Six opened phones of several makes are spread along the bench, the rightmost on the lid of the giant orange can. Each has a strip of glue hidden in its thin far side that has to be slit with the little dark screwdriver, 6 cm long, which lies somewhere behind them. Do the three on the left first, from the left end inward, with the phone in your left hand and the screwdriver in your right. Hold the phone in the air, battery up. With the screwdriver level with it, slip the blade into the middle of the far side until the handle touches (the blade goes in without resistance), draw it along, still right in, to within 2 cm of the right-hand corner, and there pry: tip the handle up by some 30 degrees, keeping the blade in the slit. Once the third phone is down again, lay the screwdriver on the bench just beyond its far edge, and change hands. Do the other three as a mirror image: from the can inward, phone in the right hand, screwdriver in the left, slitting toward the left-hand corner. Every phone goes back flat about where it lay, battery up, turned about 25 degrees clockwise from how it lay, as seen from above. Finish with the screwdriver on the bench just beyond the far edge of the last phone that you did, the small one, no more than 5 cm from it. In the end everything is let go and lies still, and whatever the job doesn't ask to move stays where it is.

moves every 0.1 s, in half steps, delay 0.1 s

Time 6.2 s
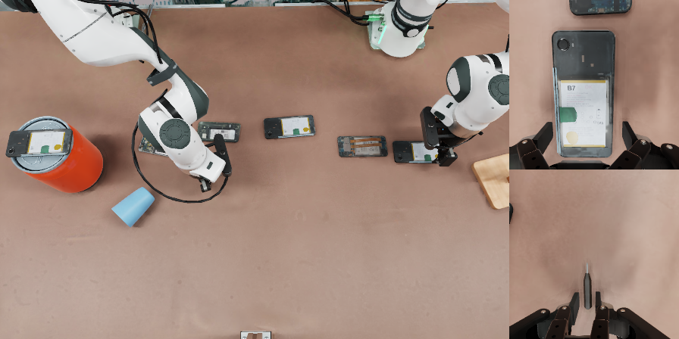C571 R456761334505600502529500404025e389625404 L636760356500600500502500600089e627602426

R500512500 L500524490
R500512500 L500522490
R500514500 L500518490
R500514500 L500510490
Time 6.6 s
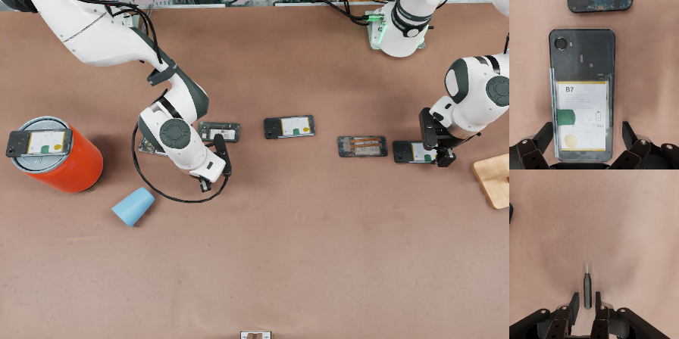C571 R456761334505600502529500404025e389625404 L636763356500600500502500600089e628603424

R500514500 L500502490
R500514500 L501498494
R500514500 L500494497
R500514500 L500494503
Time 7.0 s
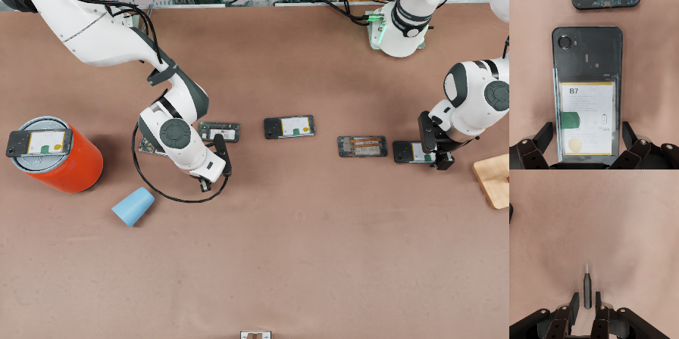C571 R456761333505600502529500404025e389625404 L636764355500600500502500600089e628604422

R500514500 L501496504
R500514500 L502496506
R500514500 L502496506
R500514500 L502496506
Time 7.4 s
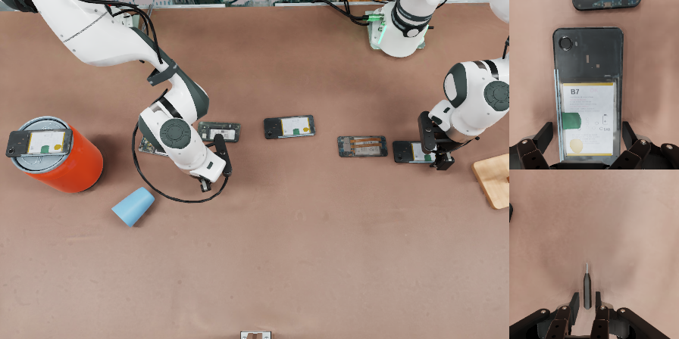C571 R457761333505600501529500404025e389625404 L636764355500600500503500600089e627604422

R500514500 L502496506
R500514500 L502496506
R500514500 L502496506
R500514500 L501496504
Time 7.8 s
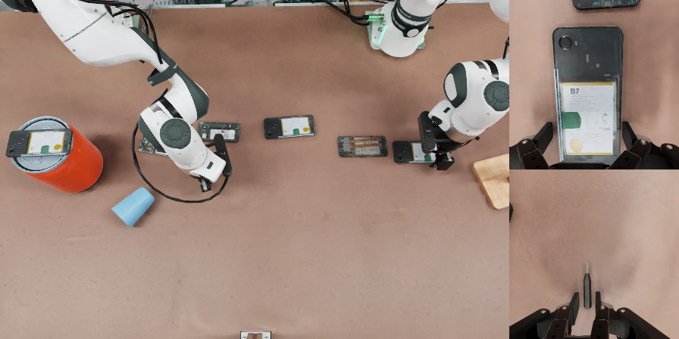C571 R457761333505600501529500404025e389625404 L636764355501600500503500600089e627604422

R500514500 L499496506
R500514500 L498496504
R500514500 L498494504
R500514500 L500494503
R500514500 L500494503
R500514500 L500496503
R500514500 L500496503
R500514500
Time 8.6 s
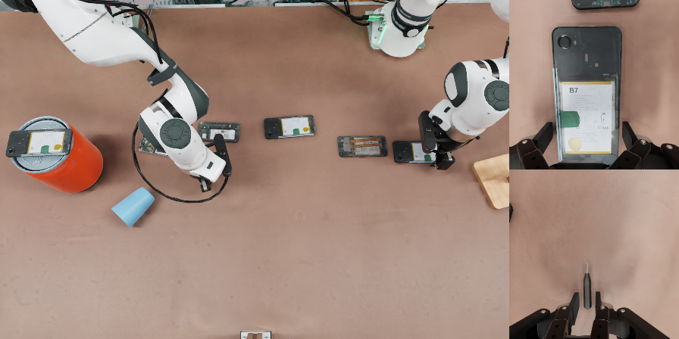C571 R457761333505600501529500404025e389625404 L636763355501600501502499600089e628604422

R500514500
R500514500
R500514500
R500514500
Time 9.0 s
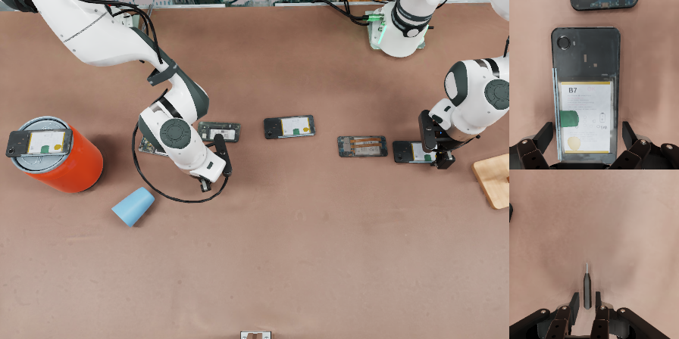C571 R457761333505600501529500404025e389625404 L636763355501600500502500600089e627604423

R500510500
R500508500
R500504500 L499502498500500500494
R500500500 L499502498500500500494
R500500500501504502492 L499502498500500500492
R500498500501504502492
R500498500501504502488
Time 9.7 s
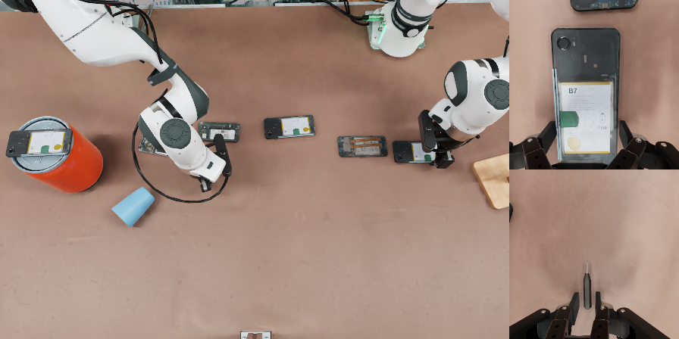C571 R457761333505600501529500404018e389625404 L636763355501600500502500600081e627604423

R498498501501504502495
R498498501501504502487
R498498501501504502491
R498498501501504502487 L502502499500500500495
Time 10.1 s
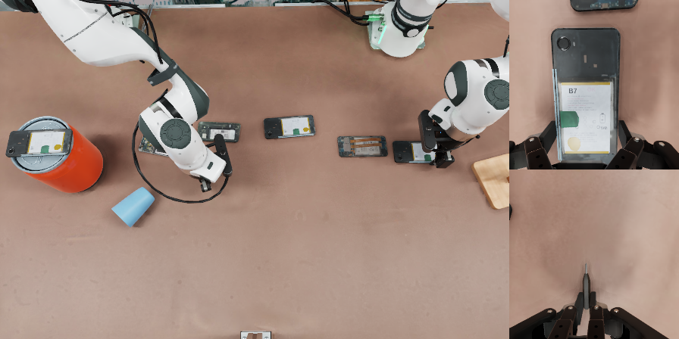C571 R457761333505600501529500404012e390625404 L636763355501600500502500600081e627604423

R498498501501502502491 L502502499500500500495
R498496501501502502491 L502502499500500500464
R498494501501500502491 L502502499500500500468
R498478501 L502502499500500500468
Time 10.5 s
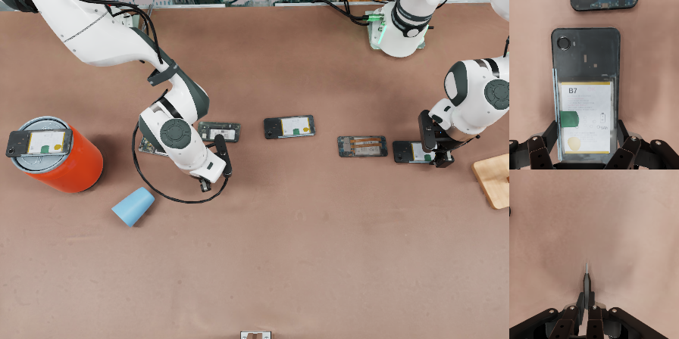C571 R457761333505600501528500404010e390625404 L636763355501600500502500600076e627604423

R498462501 L502502499500500500468
R500434503 L502500499
R499410506498500504491 L502498499
R502382513489500516491 L499486498
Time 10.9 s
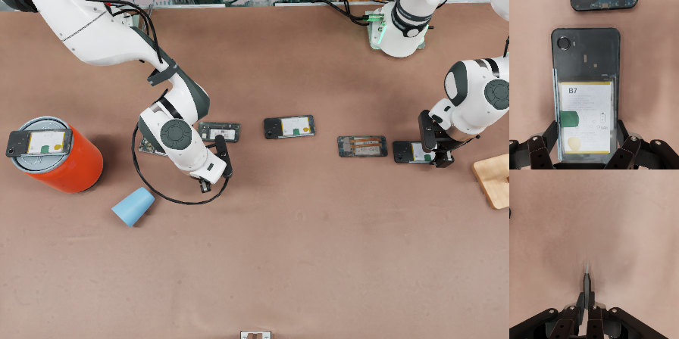C571 R457758332504600501527500404010e390625405 L636763355501600500502500600076e627604423

R504366519482498526491 L497474500
R512354526466498538491 L476452505500506500490
R516352528455498546491 L459430508498512501490
R519354529439498545491 L420412517498522501490
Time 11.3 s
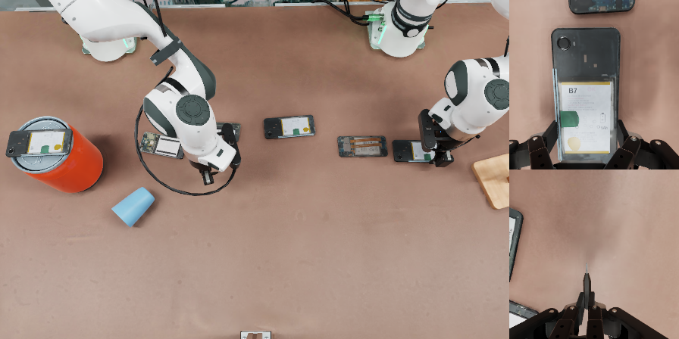C571 R459742332490599490528493404010e392618413 L635761356501600501504499600076e627603425

R519360529430498540491 L390402529498528501490
R521374529423494524491 L361398544498536501490
R519390536422490513491 L348400550497540502490
R521414545424482499491 L345402553496542501490
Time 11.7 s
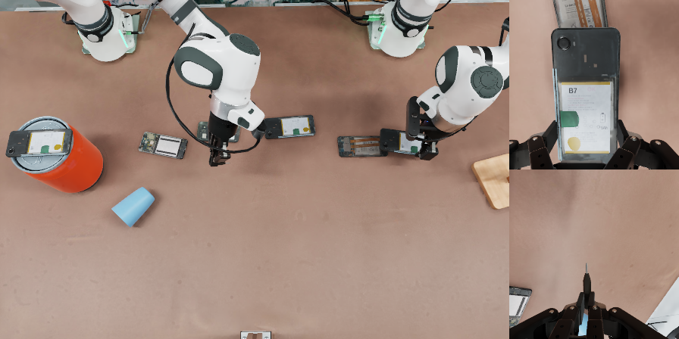C571 R468720333472580447535457417010e399612428 L616748359500600502521498598076e623597438

R526430553424478489491 L345406553496542501490
R538450561431470477491 L345408550497542502490
R547464567436464468491 L344410548497542502490
R551472569447456459491 L340410546498540504490
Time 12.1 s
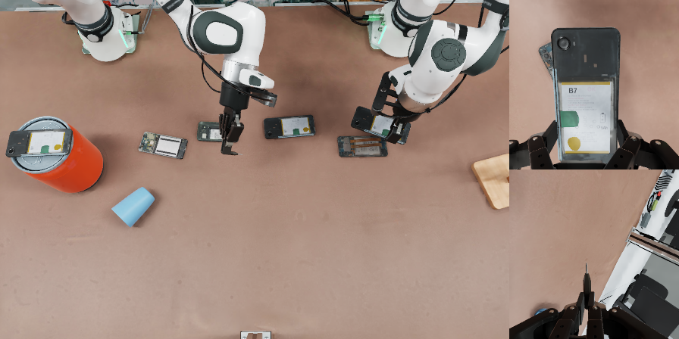C571 R477711337484554418539427444010e401608437 L595737366502600501541498591076e620594451

R550476568455452456491 L338410543499540506490
R545476564464448452491 L334408538500542507490
R544474562472444451491 L330408536500542507490
R539474563478444454491 L327408536503544508490
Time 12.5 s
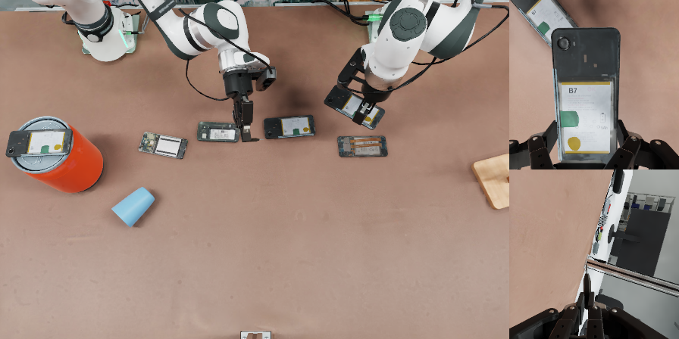C571 R492709344519528406527406478010e401607441 L572725373503600499559499580076e618593460

R535472564483446457491 L326410537503544508490
R531474572489454466491 L339418535505542506490
R528476579495460474491 L351426531506540508490
R527482587499470486491 L381446524508532507490
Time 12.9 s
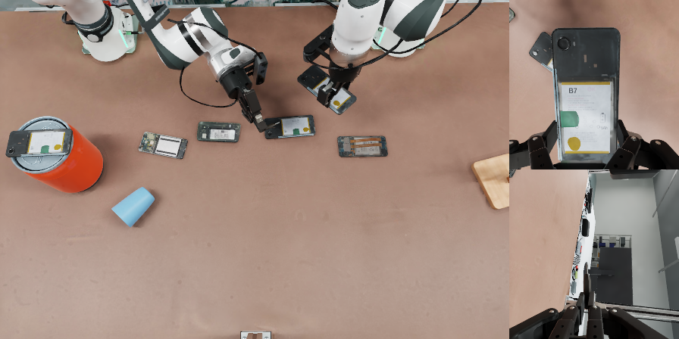C571 R502706352551510414508401493010e402607441 L549713379504600497575499566076e617593463

R527484594500476493491 L404462514509524508490
R523486592499482498491 L432484506510516507490
R517486584500486500491 L453496500510510507490
R503488565498490501491 L462504499510506507490
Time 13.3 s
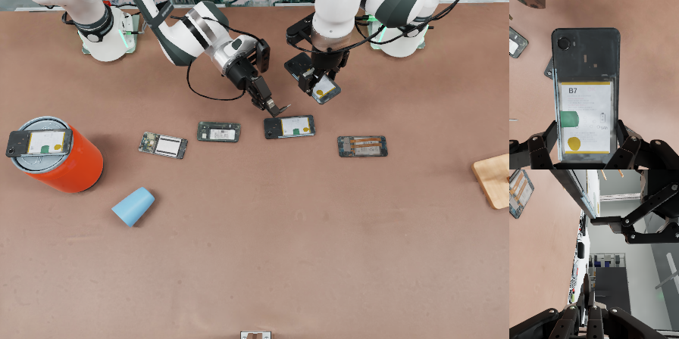C571 R511706363562507422504400494010e402607443 L539706382503600496581500558076e616593463

R493488548500494503491 L467504499510506507490
R480490530 L467500499508506507490
R473490517 L467498499508506507490
R470490513 L472498499508504507490
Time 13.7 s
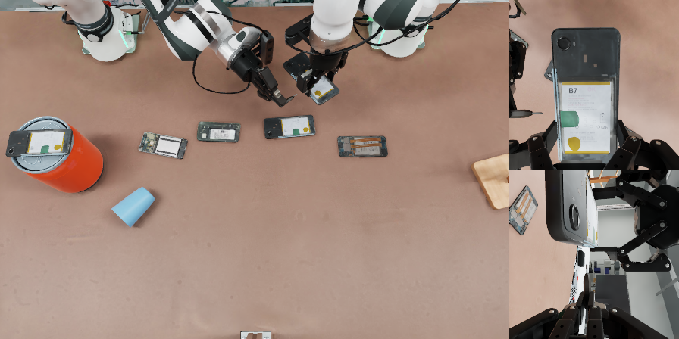C571 R515705369565507424503400494010e403607444 L538707382502600497582499557076e615593462

R468490511 L479500498506502505490
R468490511 L489502498
R468490511
R470490510
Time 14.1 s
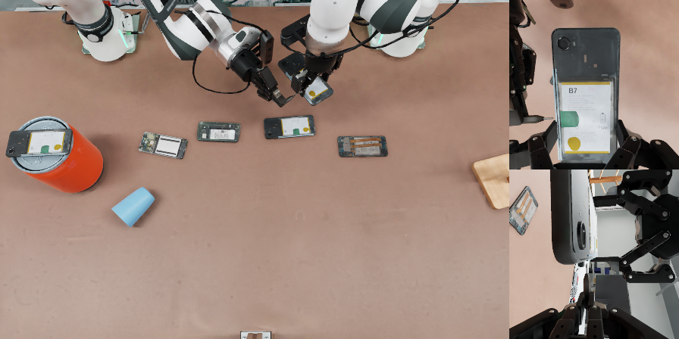C571 R515705370565507424504400494010e402607444 L534707381500600501583500556076e614593460

R476490508 L506498501
R484494505 L504496502
R491498502 L504496502
R498504497 L504496502
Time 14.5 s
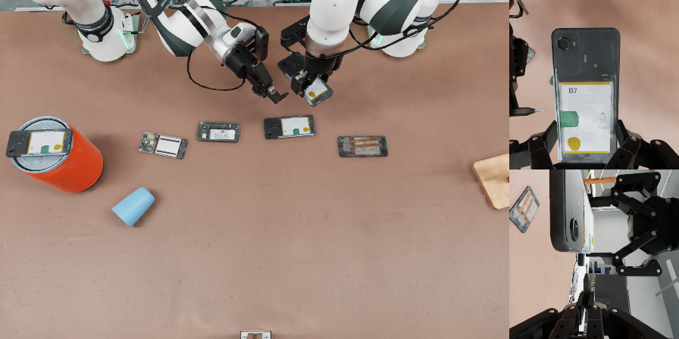C571 R511704371565507425504400494010e400605446 L535707381500600501583500556076e614593459

R502506496 L504496502
R504506495 L504496502
R505506496 L504496502
R505506496 L504496502
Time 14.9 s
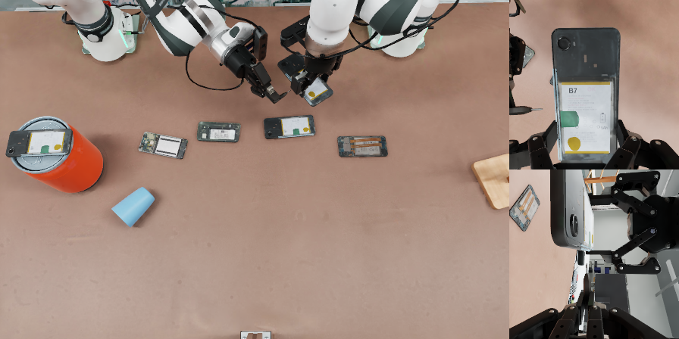C571 R511704371565507424505400495010e399604446 L534707381500600501583500556076e614593459

R506506498 L504496502
R506506498 L504496502
R506506498 L504498502
R505506496 L504498502
R505506496 L504500502
R505506496 L504502502
R505504496 L504502502
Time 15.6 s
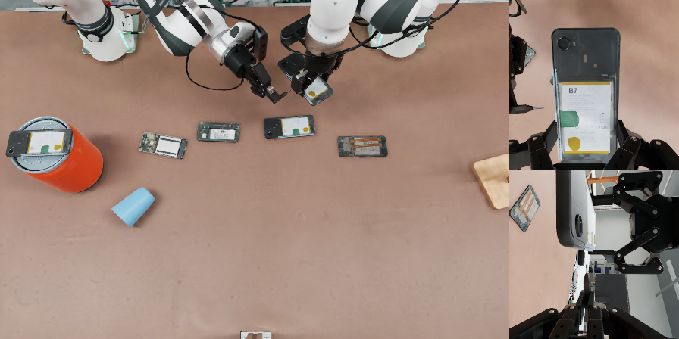C571 R511704371565507424505400494010e399605446 L535706381500600500583500556076e614593460

R506502495 L504504502
R505502496 L501502502
R503500498 L501502502
hold
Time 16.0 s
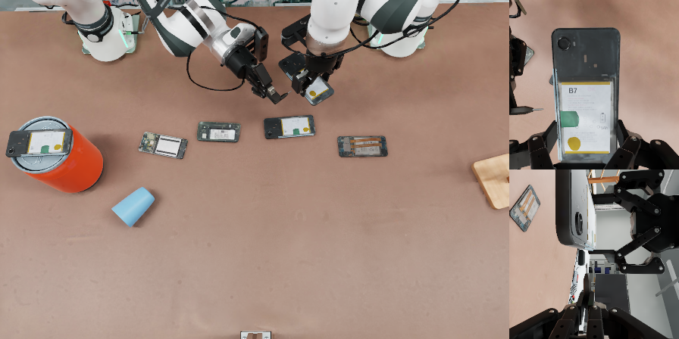C571 R511704371565507424505400494010e400605445 L535707382500600501583500556076e614593460

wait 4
R501498502
R504498505500498500491 L500500500
R507496510
R512494516499496498491
R513494518
R512494516
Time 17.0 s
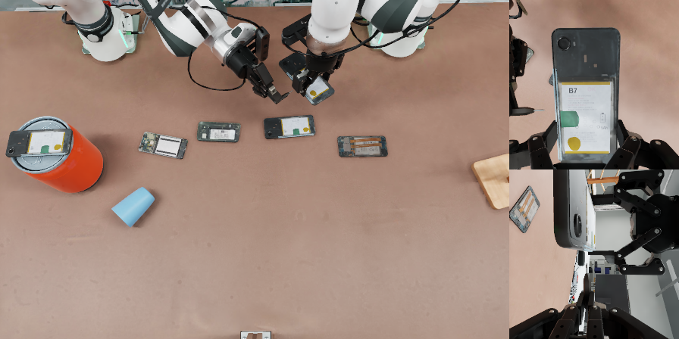C571 R512704372565507425505400494010e400605445 L535707382500600501583500556076e614593460

R508494511
R506496508
R504496505
R504498505
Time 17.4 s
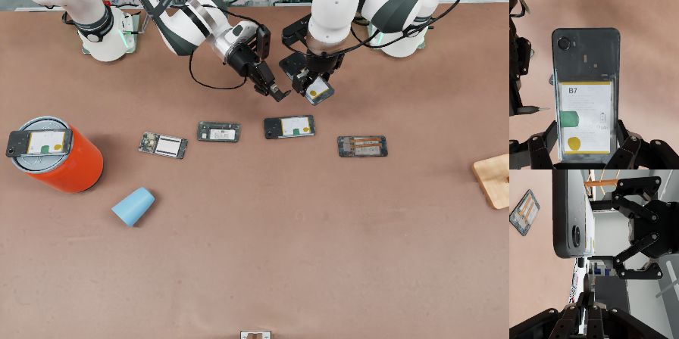C571 R513704373566507425504400494010e400605445 L535707382500600500583500556076e614593460

R504498505
R502498506
R502498506
R501498504
R502498503
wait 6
R500500503
R504500505500498500491
R508500514
R511498519500496500491
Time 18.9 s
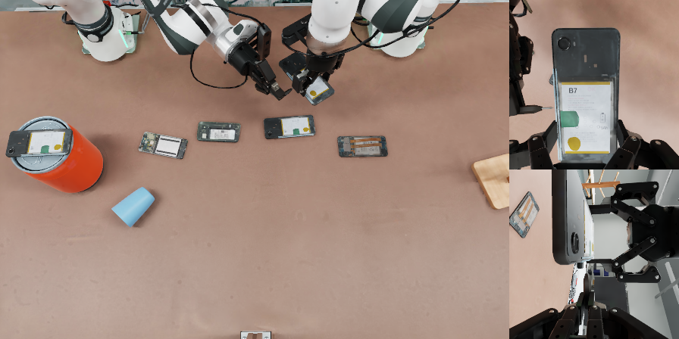C571 R514703374566507426504400495010e400605446 L535707382500600500583500556076e614593460

R514498522
R515498524500496500491
R513498520
R511500519500496500491
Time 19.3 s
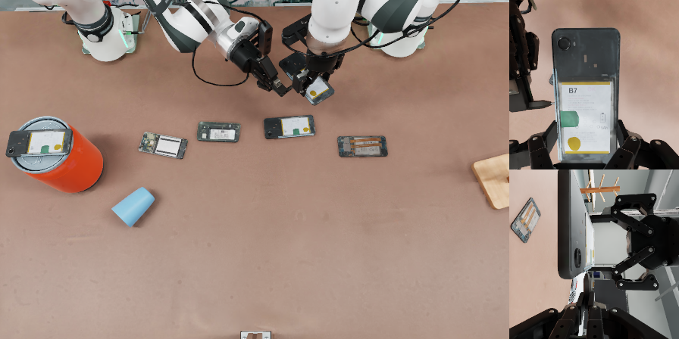C571 R516703377568507427504400495010e400605446 L535707382500600500583500556076e614593460

R508500514
R507500510
R507498510
R507498510
R506498508
R506498508
R504498505
R501498502
R500498497
R499498496500500500491
R499498496
R499498496
R499500496
R499500496
R499500496
R499500496
R499500496
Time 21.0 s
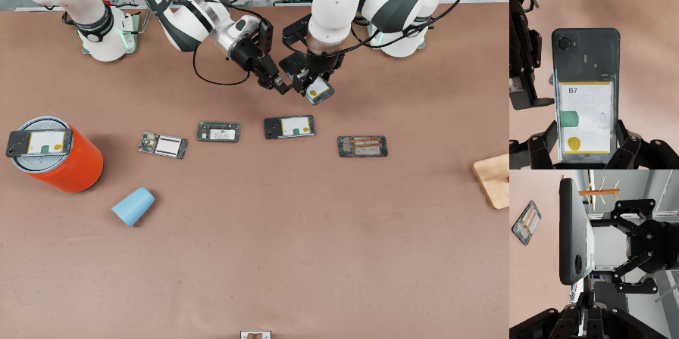C571 R516703378568507427504400495010e401605447 L535707382500600500583500556076e614593460

hold
hold
hold
hold
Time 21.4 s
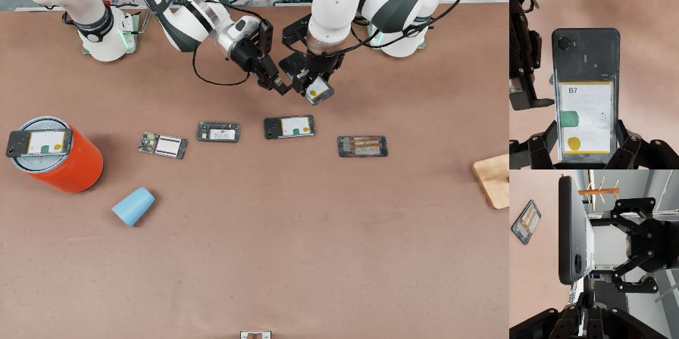C571 R516703377568507427504400495010e400605446 L535707381499600500583500556076e614593460

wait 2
L503500498
L505500496502498499490
L512500489502496499490
L518500484502494499490
L522500479502492499490
L525500477502492499490
L527502475502490499490
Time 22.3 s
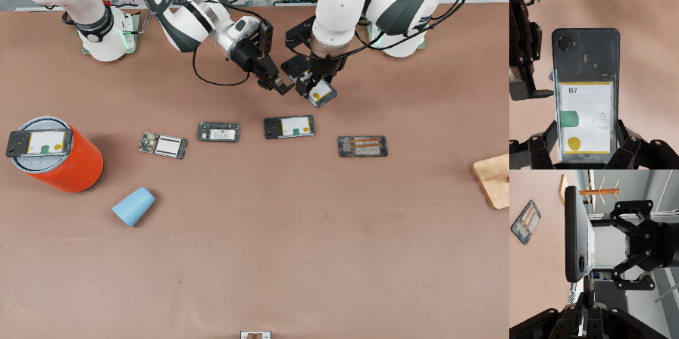C571 R516703377568506427505400496010e400605446 L537706379499600500581501558076e615593460

R501500502 L528502474502490499490
L528502474500490497490
L529502476500490497490
L529502476500490497490
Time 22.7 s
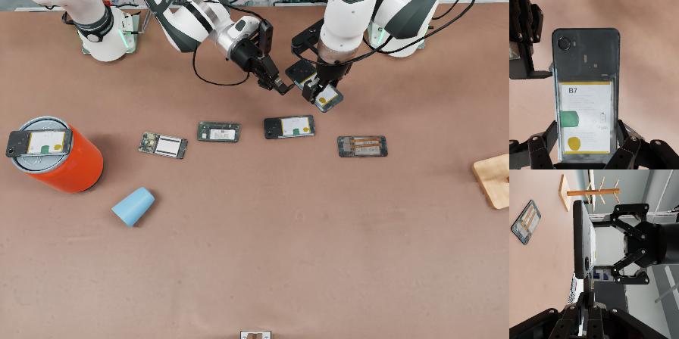C571 R516703377568506427505400496010e400605446 L541706376499600500579501562076e615593460

L529502476500490497490
R500500500 L529502476500490497490
L531504477500490497490
L526504481500492497490
